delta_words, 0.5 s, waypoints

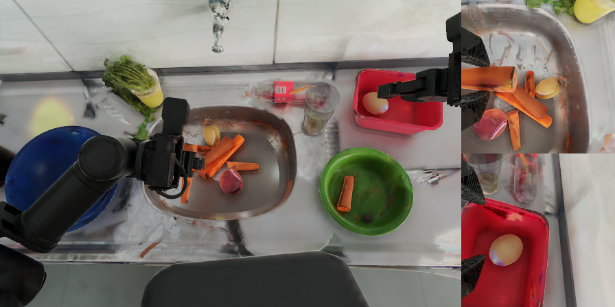R 354 719 401, -30 90 33, 95 30 4, 68. L -150 772 261, 1 94 33, 99 4 -13, 32. Camera 958, -5 94 34, 100 5 0

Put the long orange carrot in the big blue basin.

R left 75 up 12 near 76 tipnear 3 ccw 3 tipright 4 open 7 L left 97 up 51 near 29 tipnear 13 cw 12 tipleft 3 close 32
